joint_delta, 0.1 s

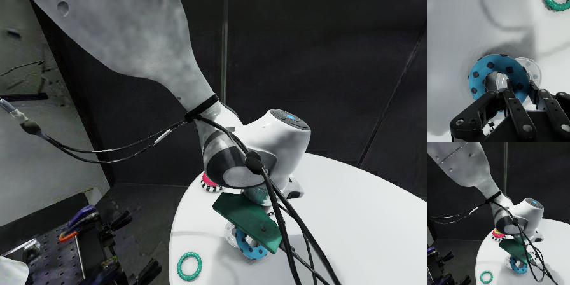R joints -41 33 11 -116 2 142 -41, 502 -267 45, -3 16 -99, -16 97 17, 29. Camera 254 -417 473, 60 64 -48, 72 -69 -1

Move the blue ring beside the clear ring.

R488508512511513484482483
